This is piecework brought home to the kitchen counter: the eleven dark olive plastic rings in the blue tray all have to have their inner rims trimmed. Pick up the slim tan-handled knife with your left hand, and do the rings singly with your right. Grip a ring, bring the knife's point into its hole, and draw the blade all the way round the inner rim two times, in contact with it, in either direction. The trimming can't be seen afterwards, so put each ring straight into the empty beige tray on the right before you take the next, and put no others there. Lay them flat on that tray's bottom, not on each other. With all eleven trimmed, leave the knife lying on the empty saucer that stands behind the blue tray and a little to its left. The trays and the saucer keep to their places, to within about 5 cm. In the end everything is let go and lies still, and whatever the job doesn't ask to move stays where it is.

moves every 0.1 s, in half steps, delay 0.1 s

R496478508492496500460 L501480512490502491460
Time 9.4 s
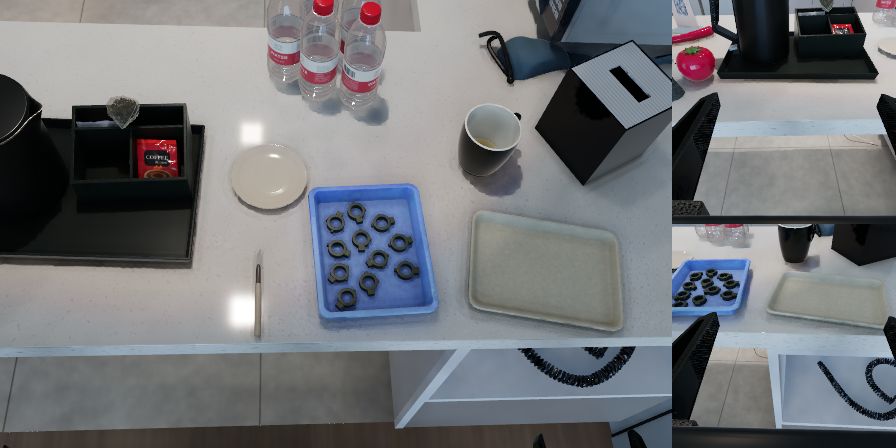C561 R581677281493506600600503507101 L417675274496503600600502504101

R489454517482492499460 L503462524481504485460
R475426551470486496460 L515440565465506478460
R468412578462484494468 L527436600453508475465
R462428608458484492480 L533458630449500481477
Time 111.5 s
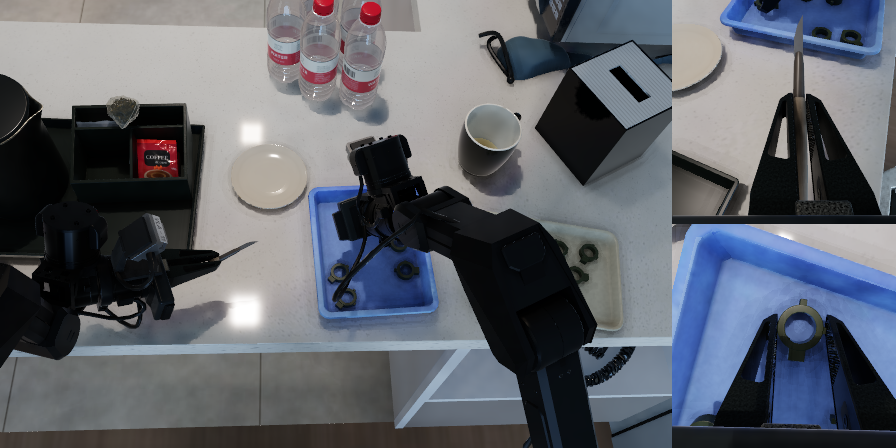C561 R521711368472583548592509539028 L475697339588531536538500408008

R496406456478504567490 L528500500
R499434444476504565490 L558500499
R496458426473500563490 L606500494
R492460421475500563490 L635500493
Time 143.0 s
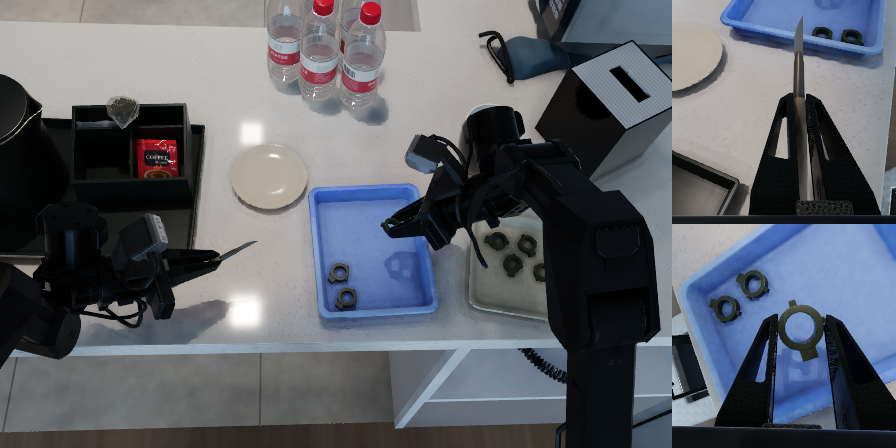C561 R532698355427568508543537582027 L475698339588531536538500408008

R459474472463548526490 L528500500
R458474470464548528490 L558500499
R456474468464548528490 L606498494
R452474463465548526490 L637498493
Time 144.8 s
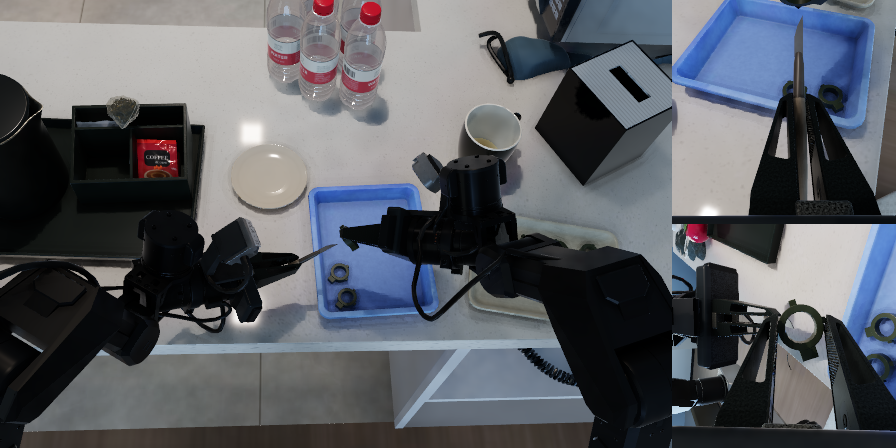C561 R517690346418550529556579524027 L502697339588531536538500408008

L529486512
L522488499
L513492487
L511506487
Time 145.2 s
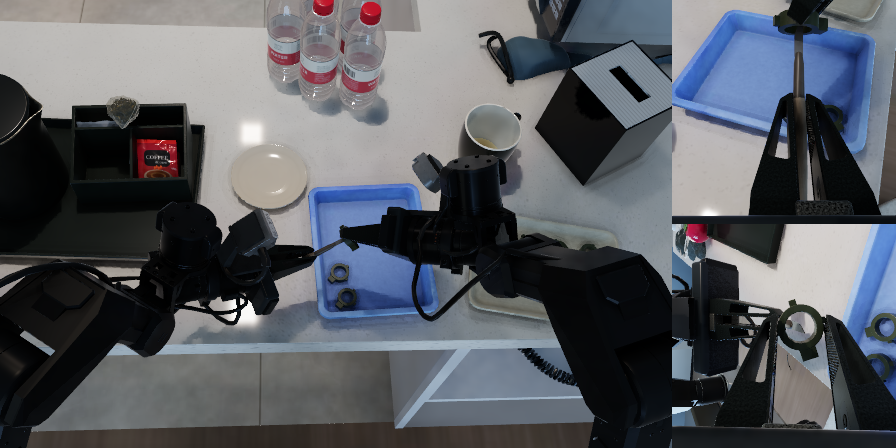C561 R517690346418550529556579524027 L507695340588531536538500408008

L510514493
L508518504
L501520514
L495512520
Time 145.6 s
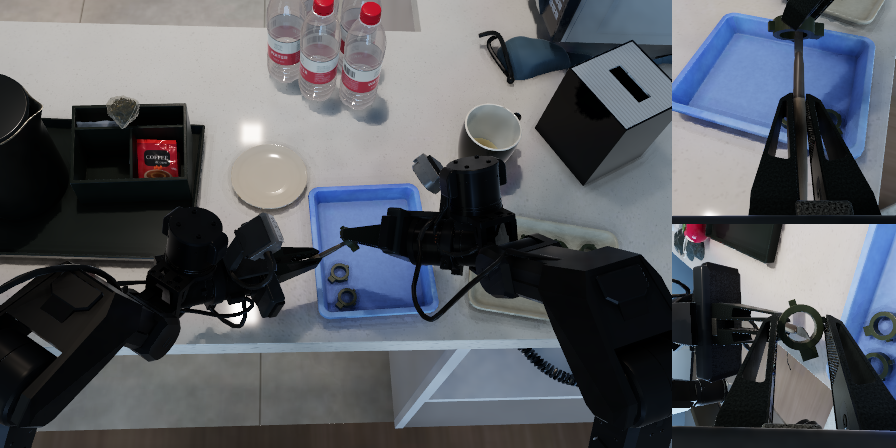C561 R517690345419550529557579523027 L508696341588530537539501408008

L489504519
L483496517
L479488515
L479482509
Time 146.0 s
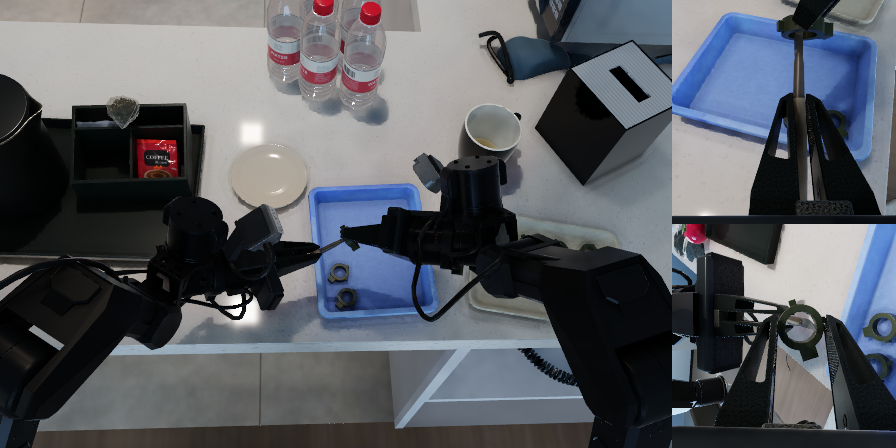C561 R517690346418550529557579524027 L507696342589531534536499407008

L480476503
L486476491
L491478483
L499484478
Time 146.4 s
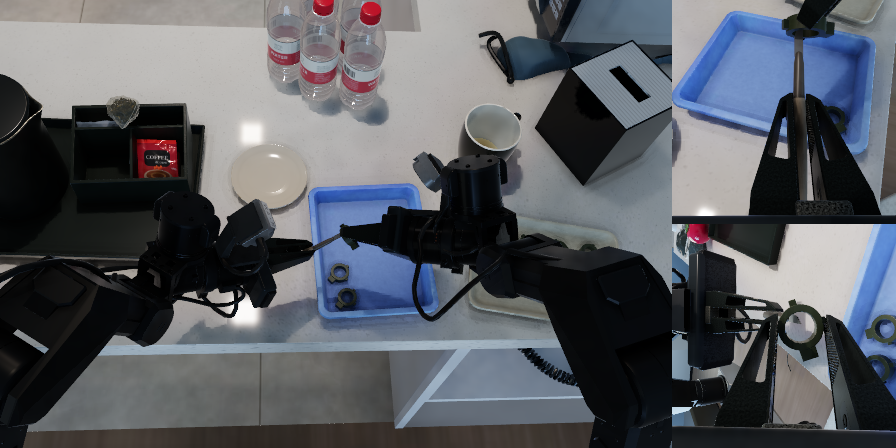C561 R517689346418549529556579524027 L505693341588532535538499407008

L505490476
L511498479
L513508483
L517514487
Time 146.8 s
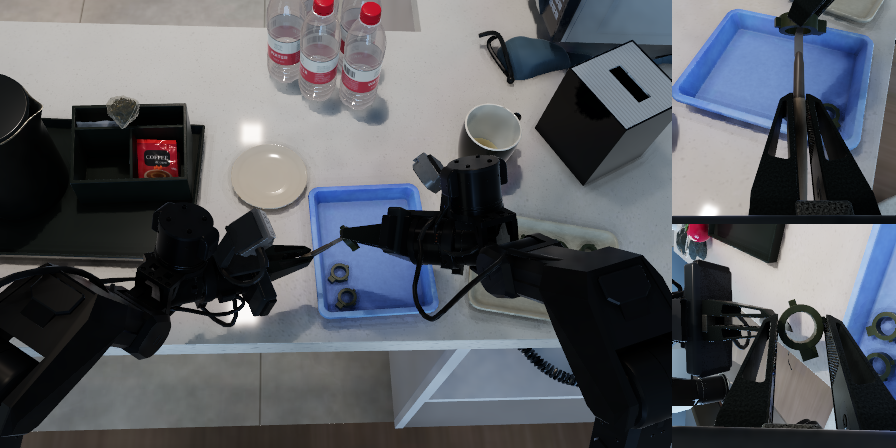C561 R517689345418550529556579524027 L506694339587532538540500408008

L518520493
L512522503
L509522511
R498496500 L501516518
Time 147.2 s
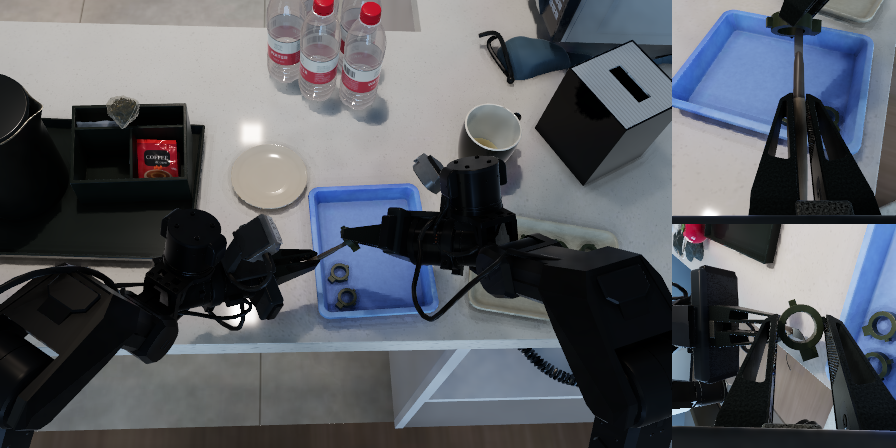C561 R517690346419551529557579523027 L508696340588530538539501408008

R498496500 L495510522
R498496500 L487500519
L483494519
L481486513
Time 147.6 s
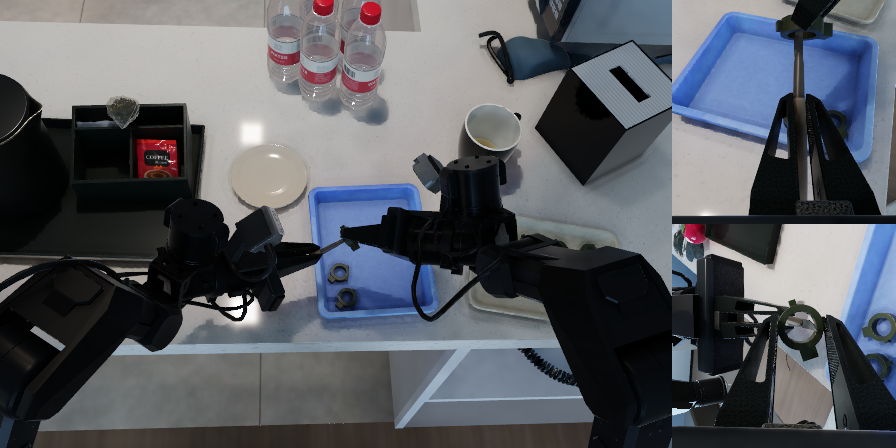C561 R517690346419550529557579524027 L508696342589531534536499407008

L479478509
L482476499
L487474489
L493482482
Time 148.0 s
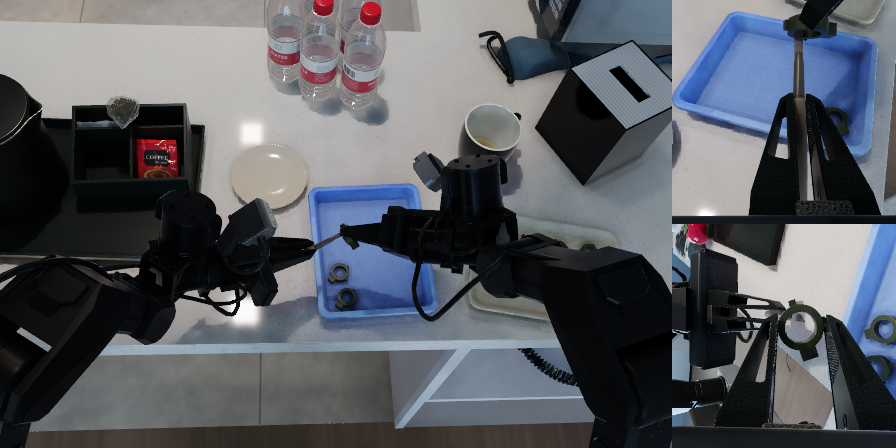C561 R517689346418549529556579524027 L506694342588532535537499407008

R502504498 L499484476
R502504498 L505494478
L511500479
L515510485
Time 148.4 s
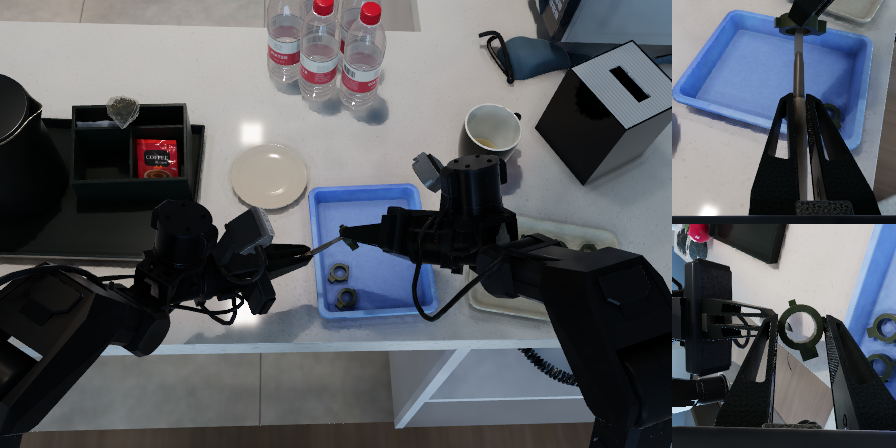C561 R517689345418549529556579524027 L505693339587532538540500408008

L519518487
L514522497
L510524503
L505520512
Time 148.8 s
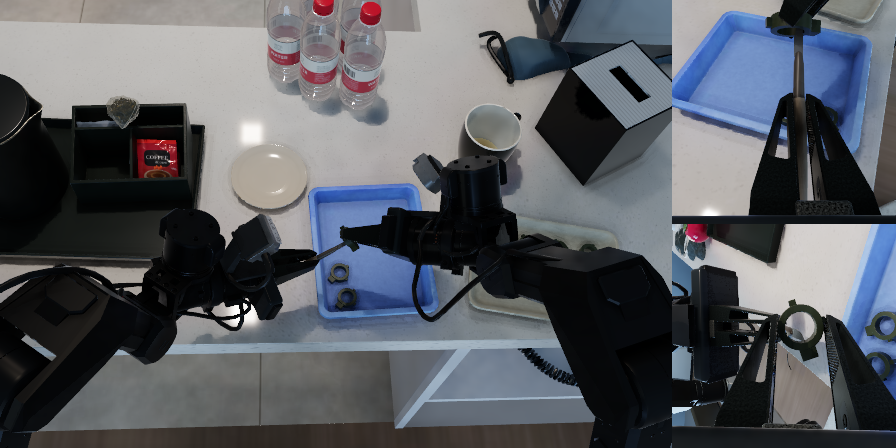C561 R517690345419550529557579523027 L507695339587530538539501408008

R498496502 L501516518
R498496500 L493508522
L487502521
L481494517
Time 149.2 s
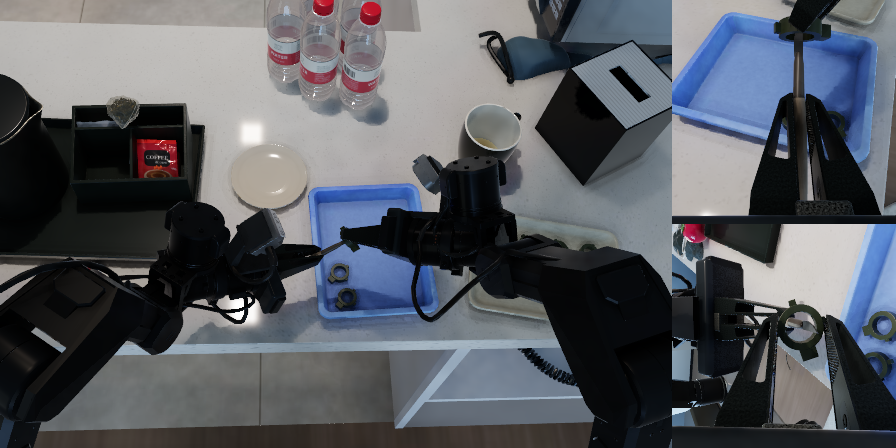C561 R517690346419550529557579524027 L508696342589530535537500407008

L479484513
L486488497
L497492482
L501496484
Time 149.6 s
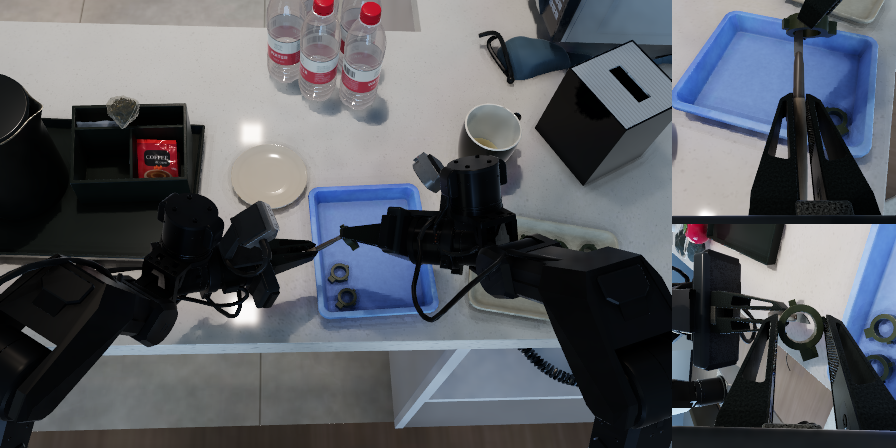C561 R517689346418550529557579524027 L506695342588531536538500408008

L503498490
L500498496
L498498498
hold
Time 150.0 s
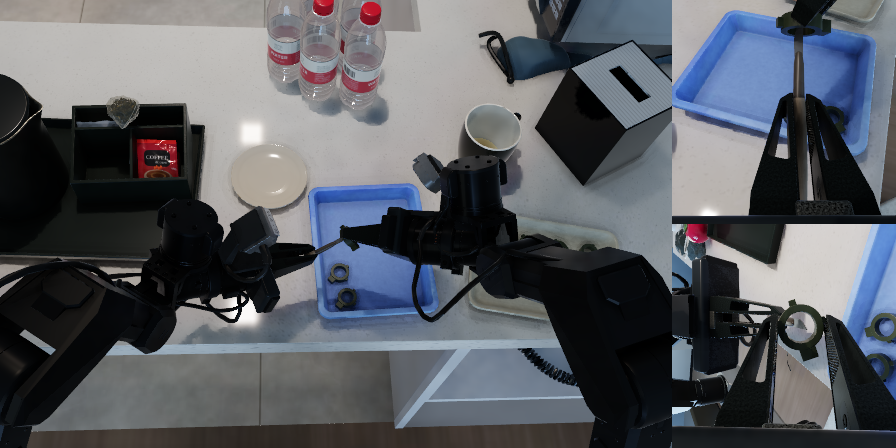C561 R517689345418550529557579524027 L507695341588531536538500407008

hold
hold
hold
hold
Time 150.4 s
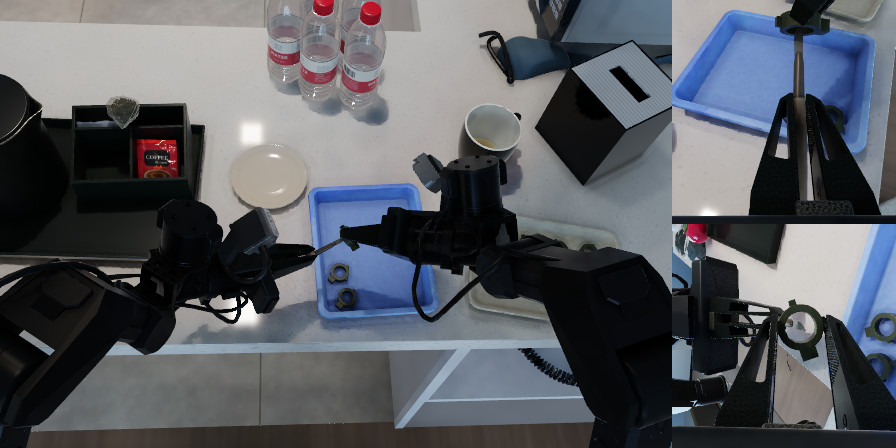C561 R517689345418550529557579524027 L506695341588531536538500407008

R524492509500502498490 L482508493
R549484517500502494490 L467516486
R597492513503512480490 L429522484
R630506503506520468490 L396520490
R647520490504526460490 L378510503
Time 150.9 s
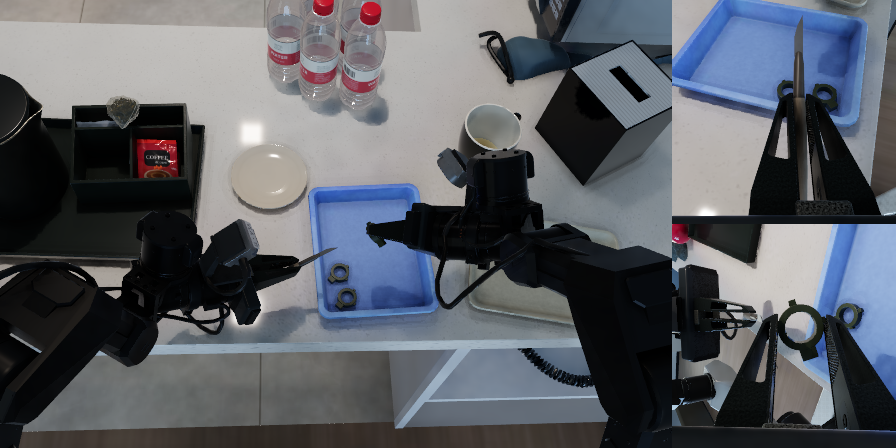C561 R537690347431562536571567520027 L493699337589531534536499407008

R647530484504530454490 L375500511
R645532480505530450490 L403494513
R645532478507530450490 L427494512
R645532478507530450490 L464496506
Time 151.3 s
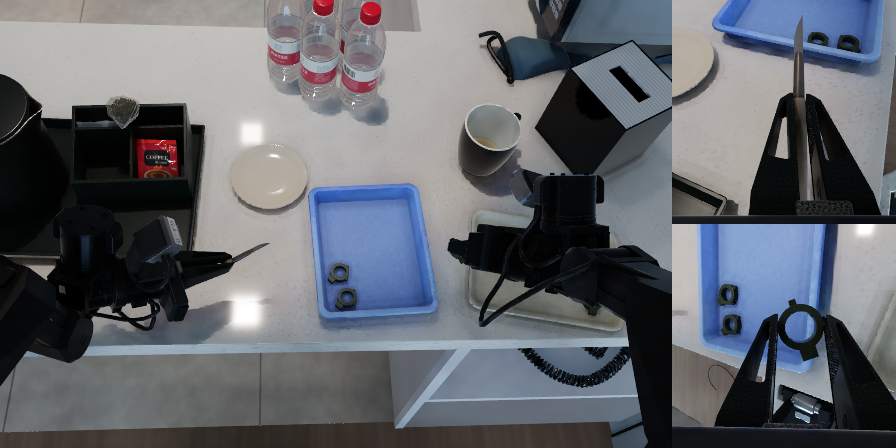C561 R562696344461578549591541508027 L477698339588531536538500407008

R643532478505530450490 L484500503
R639540478504528456490 L496502500
R635550479506524458490
R601572481502518470490
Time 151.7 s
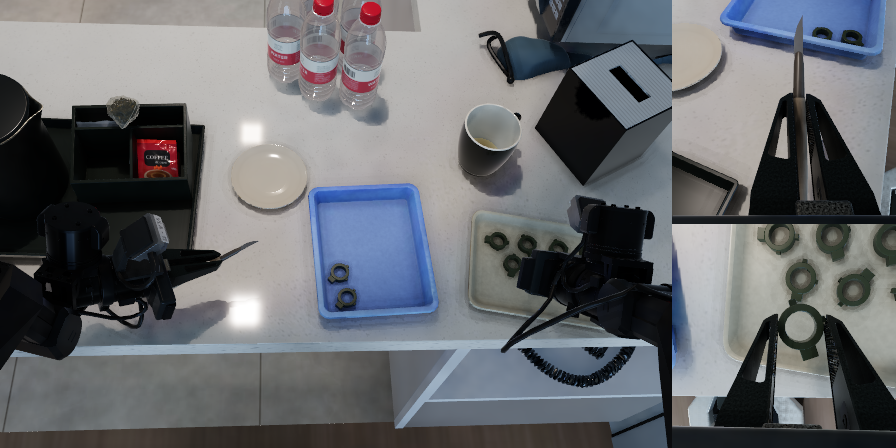C561 R590703341499582558599508491027 L476698339588531536538500408008

R563592483499514482490
R529576488496506492490
R509552488
R502518498
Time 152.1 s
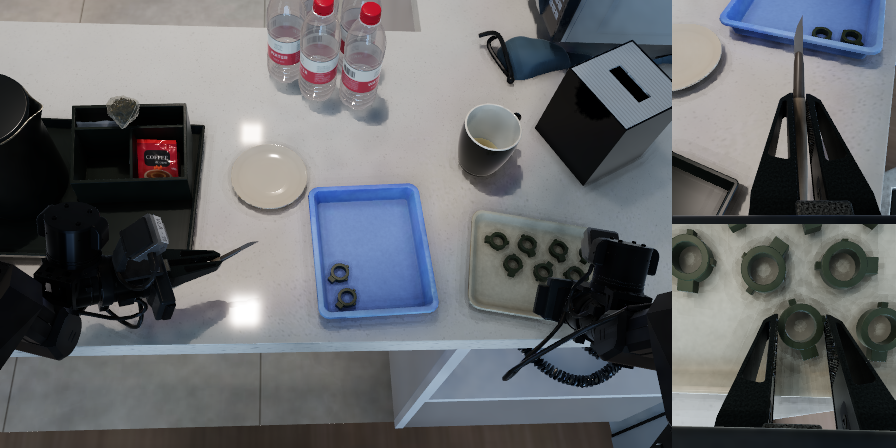C561 R598717339508582557599500486027 L475698339588531536538500408008

R502504502
hold
hold
R500490500500500500514
R500478498500500500511
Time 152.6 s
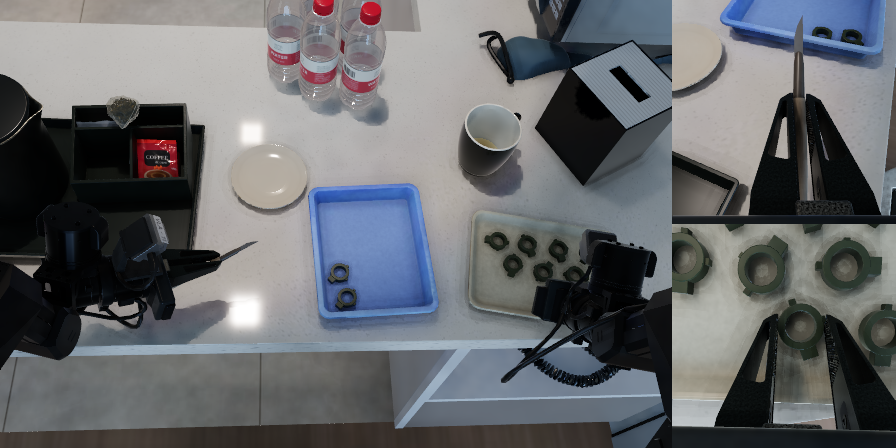C561 R598717339508582557599500486028 L475698339588531536538500408008

R480442499500500500508
R462410504500500500500
R411424507
R378458505500498500500
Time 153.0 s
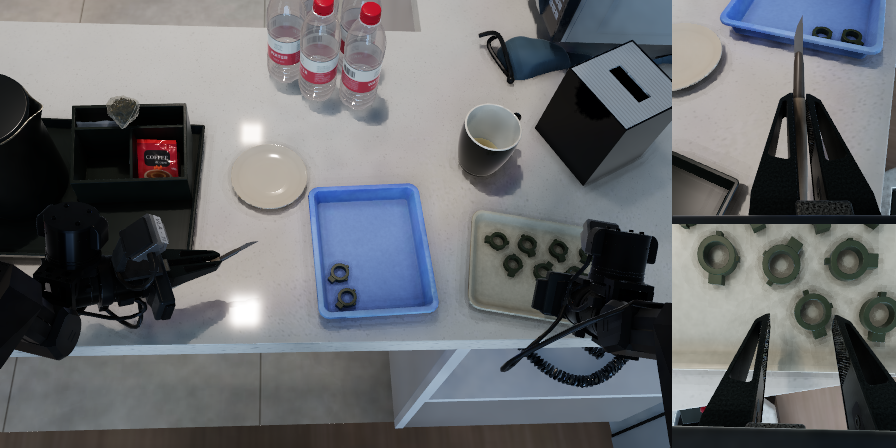C561 R592705339510582556598500483037 L475698339588531536538500408008

R352492496492492502500
R350496498494492502500
R350498498494492502500
R352500496492492502500
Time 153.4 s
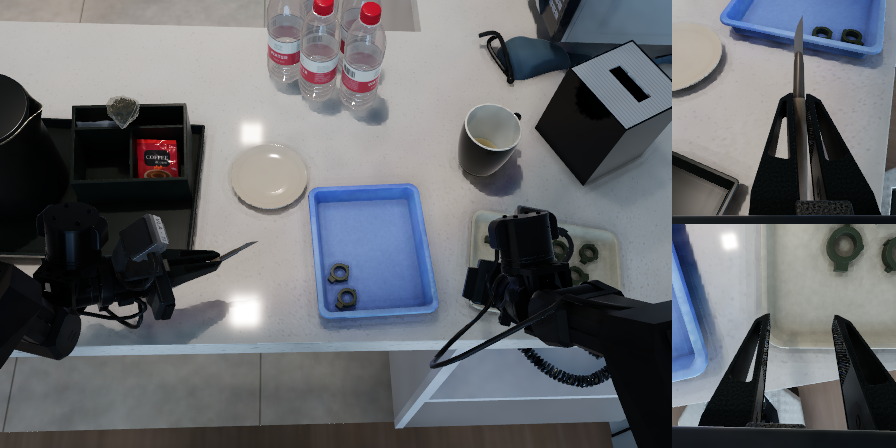C561 R564704337508586551599500484037 L475698339588531536538500408008

R352498498494494502500
R352498498494494500500
R354506496494494500500
R356514496496494502500
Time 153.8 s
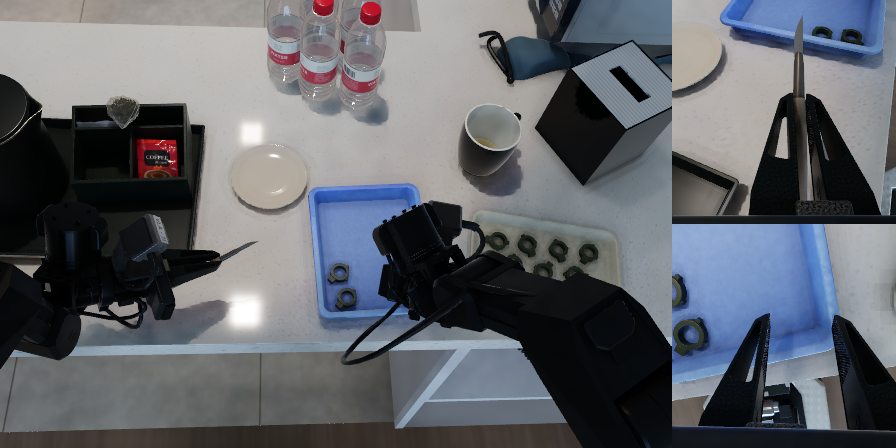C561 R537704336507588547599500485037 L475698339588531536538500408008

R392528498496496502500
R426534498
R468522500
R486508499
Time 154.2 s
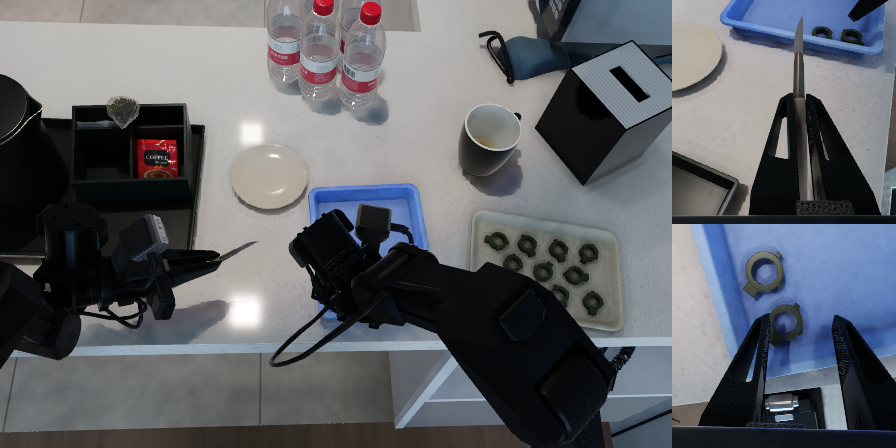C561 R521710336506589545599500487037 L475698339588531536538500408008

R496498500
R496496500
R496496500
R498496500
R498498500
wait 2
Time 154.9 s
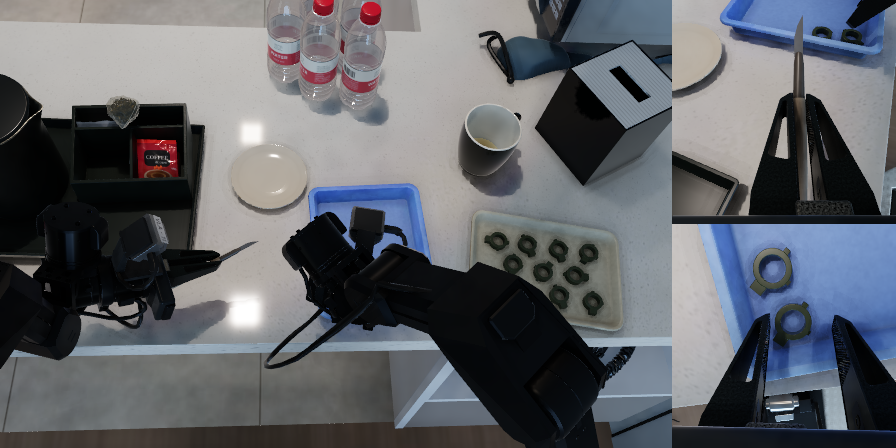C561 R521710336506589545599500486037 L475698339588531536538500408008

R496516498
R492532496
R494538494
R500536494
R502526498
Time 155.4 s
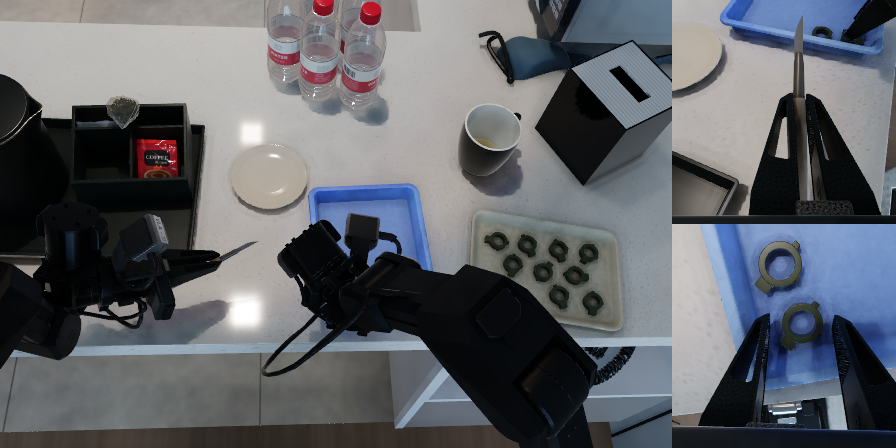C561 R519715335505589546599501487037 L475698339588531536538500408008

R502522498
R502516498
R502510498
R502504500
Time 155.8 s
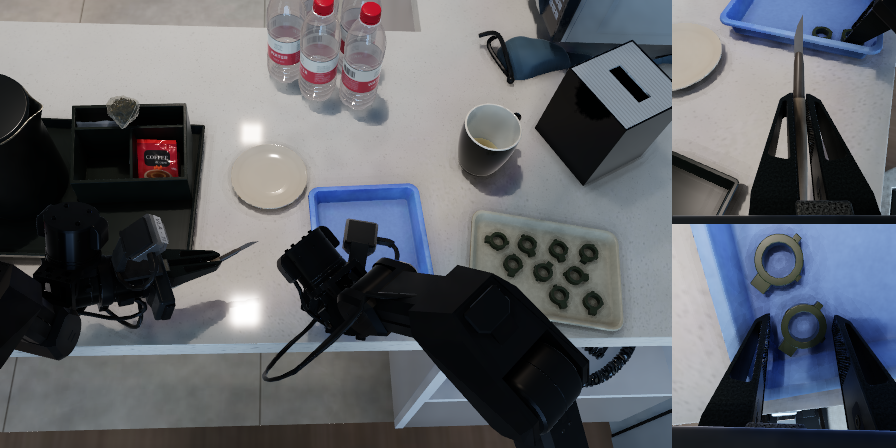C561 R519717335505589546599501487037 L475698339588531536538500408008

hold
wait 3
R500502500500500500463
R500500500500500500463
R500500498498498500475
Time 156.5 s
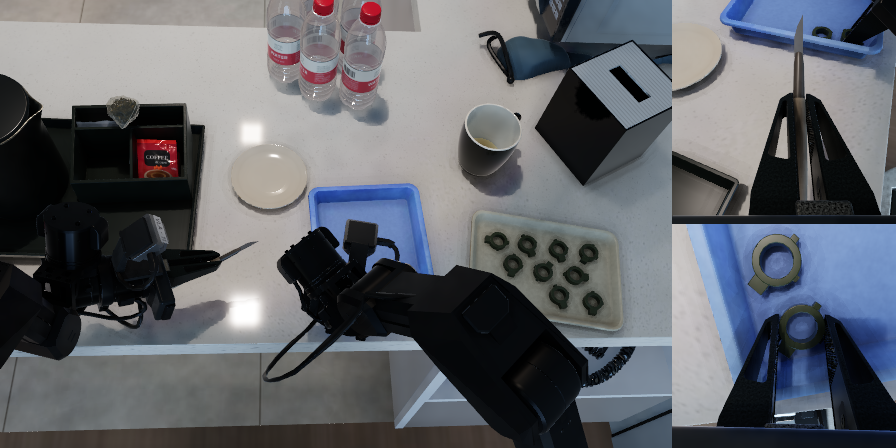C561 R520717335506589546599501486026 L475698339588531536538500408008

R500500498498500500475
R498500500500500500475
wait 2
R502478500
R500454500
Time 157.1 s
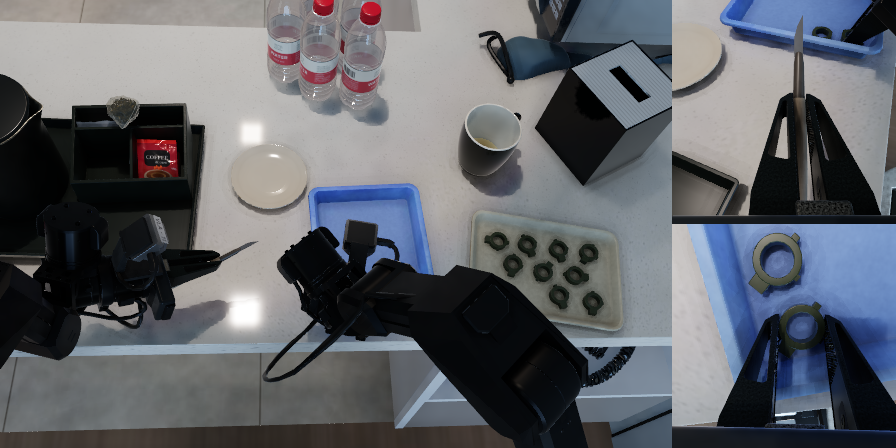C561 R520717335507589544599499486026 L475698339588531536538500408008

R496430508503490524490
R489420515505480548490
R505426522505480556490
R509442521503478558490
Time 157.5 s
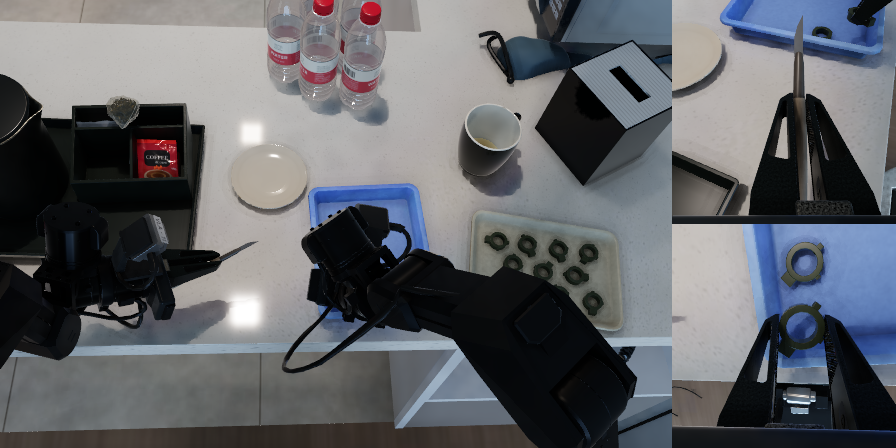C561 R517703336471586543595531502026 L475698339588531536538500408008

R509452523503478558490 L528498500
R511456527503478556490 L558498499
R508456534505478556490 L606498494
R508458538503480556490 L637498493
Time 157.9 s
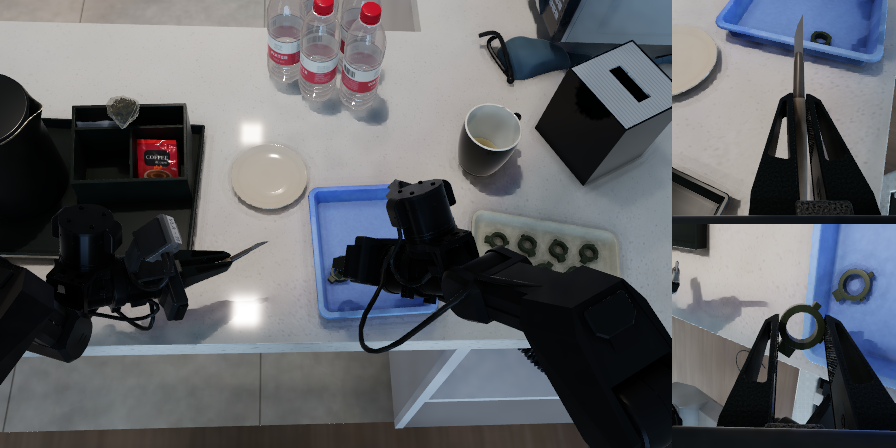C561 R516694340435567535575564517026 L484698339587532538540500408008

R510468537502486542490 L619498490502506500493
R510480531502490528490 L583498492
R503486518503494514490 L538500500
R503492512 L516498501
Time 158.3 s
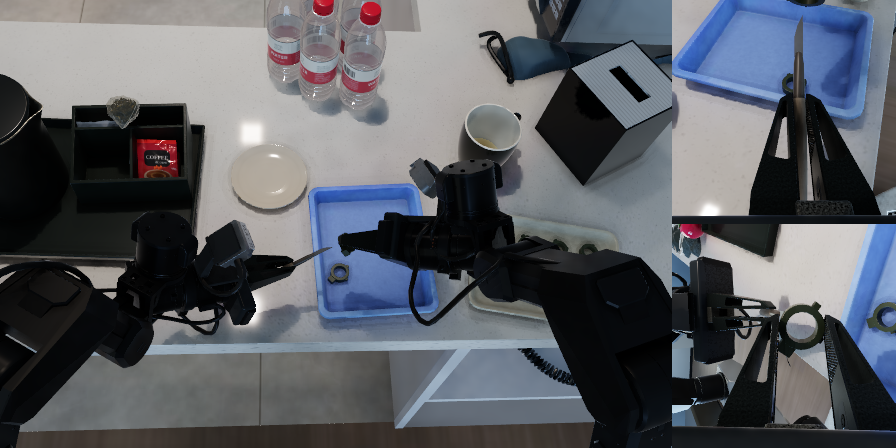C561 R517690344418551528557579523026 L501697338588531536537501407008

R502496506 L504500500
R502496504
R502496504 L502498502
R502496502
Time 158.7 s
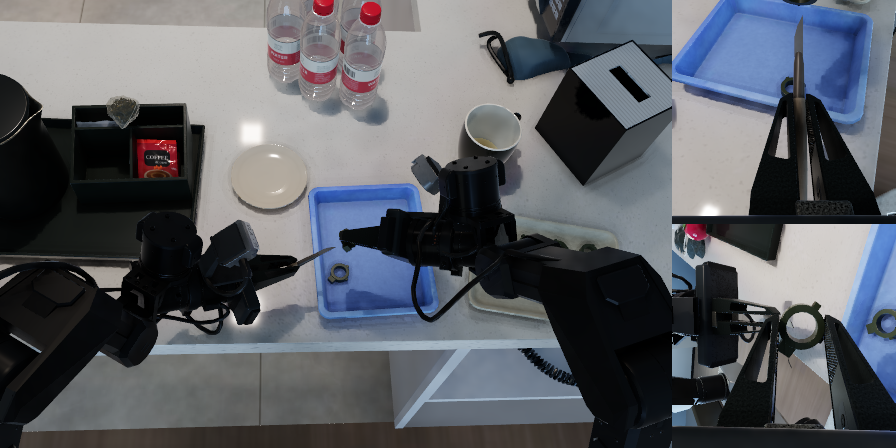C561 R517690345418550528557579523026 L501698338588531536538501407008

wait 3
L510496503
L520492505
L528488508
L530486510
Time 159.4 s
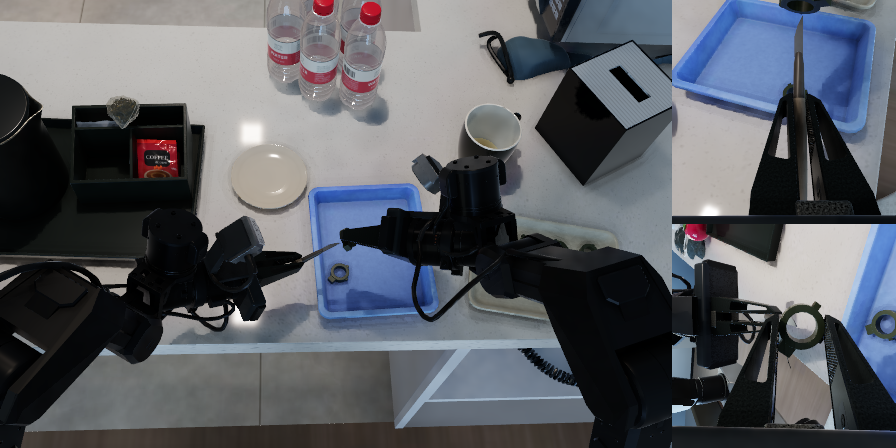C561 R517690345418550528557579524026 L504696339588531537538501408008

L522490499
L513494487
L509506486
L511516491
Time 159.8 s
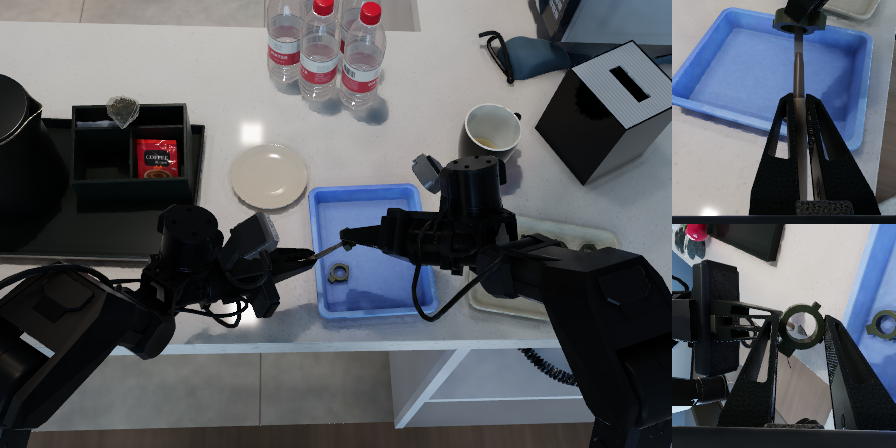C561 R517690345418550528557579523026 L507695339588531537538501408008

L508516504
L503520514
L497508520
L493504522
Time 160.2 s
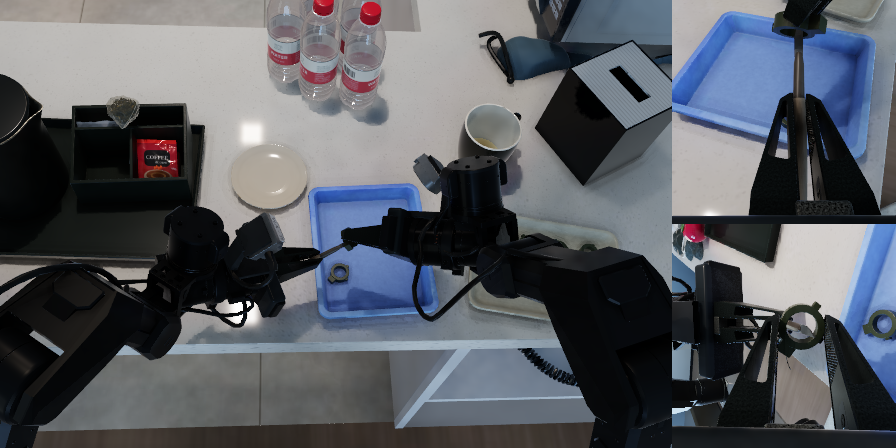C561 R517690345419551529557579523026 L508696341588530536538501407008

L487496517
L483488513
L482482505
L482476499
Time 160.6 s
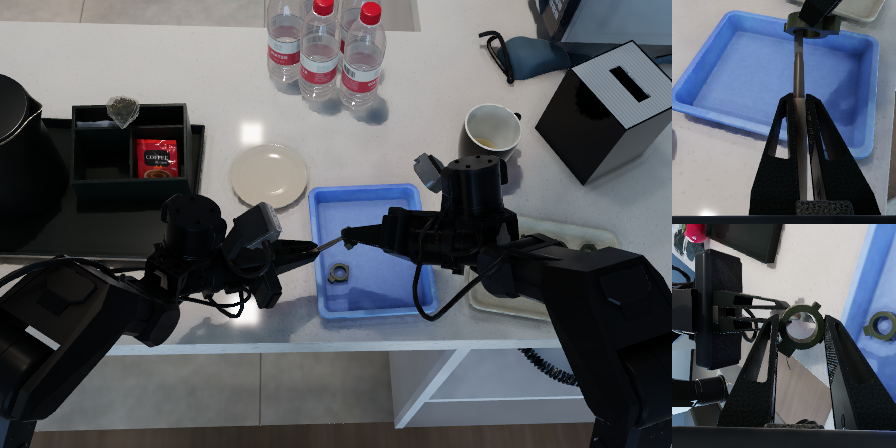C561 R517689346418550529557579524026 L507695342588532535537499407008

L487476489
R498504498 L491480481
R500504498 L497488476
L503494474
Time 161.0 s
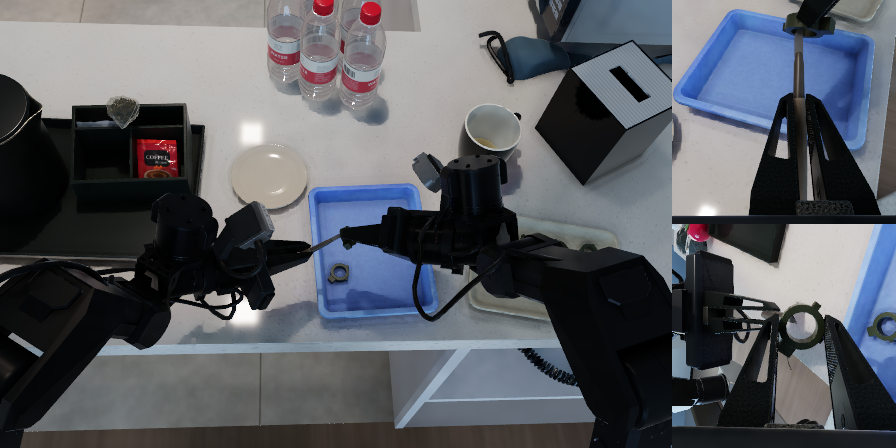C561 R517689345418549528556579524026 L504693340587533536538499408008

R502502502 L509502476
L513510479
L515516489
L516522495
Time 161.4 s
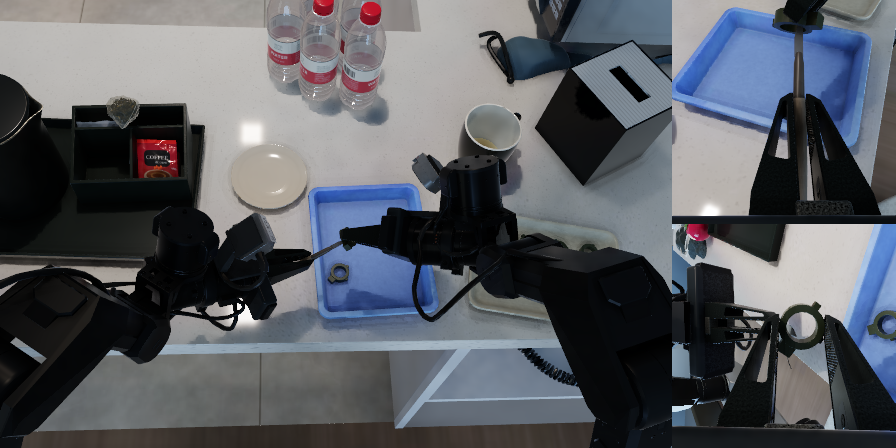C561 R517689345418550528557579524026 L506694339587531538540501408008

L514522503
L511522511
L505512516
L499508522
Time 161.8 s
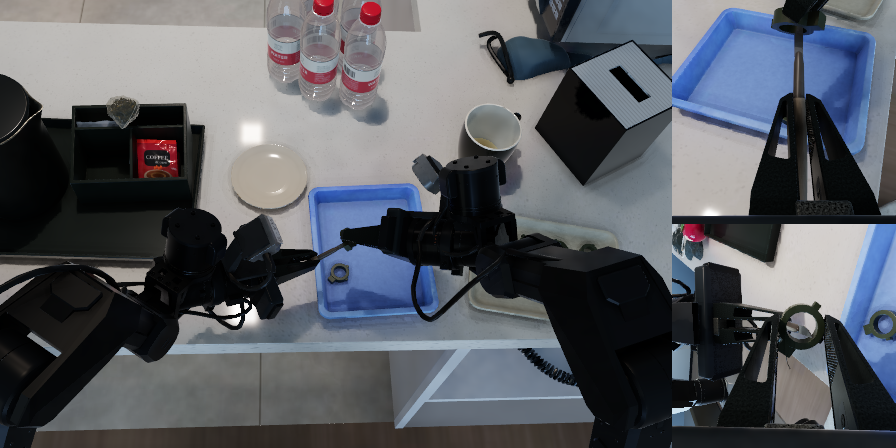C561 R517690345419551529557579523026 L508696340588530537538501408008

L491500520
L485494519
L483486511
L482478507
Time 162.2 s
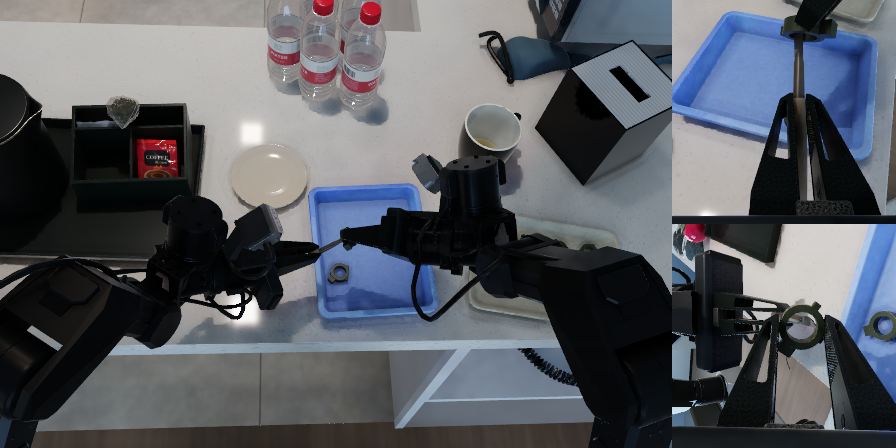C561 R517690345419550529557579524026 L507696342588531535537499407008

L484476495
L487474487
R502504498 L491482479
R502504500 L497490476
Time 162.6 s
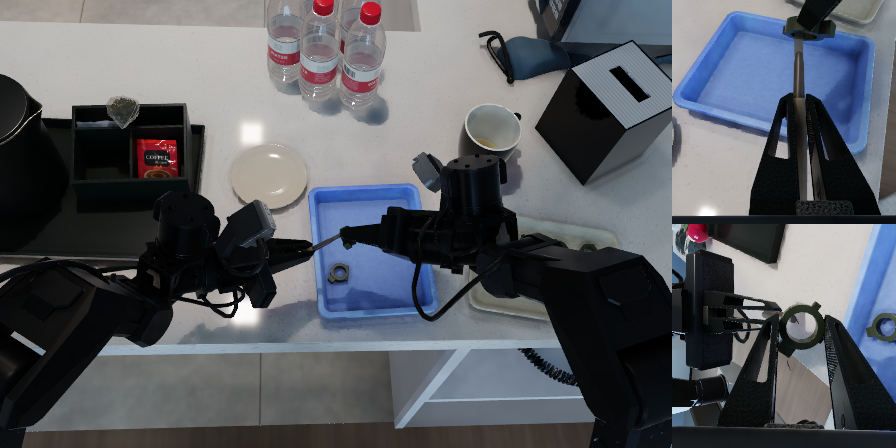C561 R517689345418549528556579524026 L505693341588532536538499407008

R500504500 L505498476
L511504477
L515510481
L515516489
